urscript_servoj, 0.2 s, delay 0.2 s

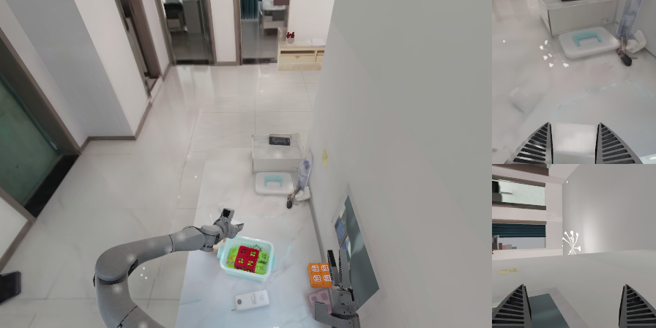R joints -133 4 7 -165 -84 5 -33, 320 -255 467, 91 -2 41, -41 1 91, 119. L joints -65 53 133 -118 -119 14 32, 620 98 177, 61 -28 -74, -41 -91 0, 59. Camera -51 38 1292, 70 0 -72, -3 -100 -2
servoj([-2.3291, 0.0691, 0.1266, -2.8821, -1.4612, 0.0807, -0.5712]) # right
rq_move(2) # right
servoj([-1.1396, 0.9290, 2.3174, -2.0651, -2.0781, 0.2517, 0.5513]) # left
rq_move(129) # left

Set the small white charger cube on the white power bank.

servoj([-1.1911, 1.0430, 2.3727, -2.1915, -1.9382, 0.3182, 0.4591]) # left
rq_move(140) # left
